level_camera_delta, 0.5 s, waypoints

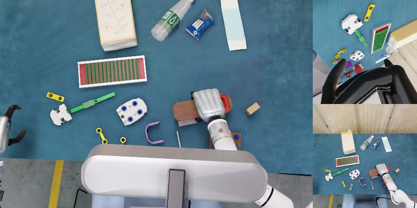R 133 1037 179, -49 87 -10, -19 1 98, 57, tips -27 94 123, -41 139 140, -43 79 92, -54 79 74, -68 84 61. L -414 933 126, 63 67 40, -7 -46 88, 65, tips 36 81 129, 53 140 138, 49 78 87, 63 78 74, 72 83 55. Camera 1117, 0 98 19, 100 0 0

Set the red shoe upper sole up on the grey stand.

R500500500500500500518t499497503i500502500 L500500500500500500506t500501500i500499500r500500500
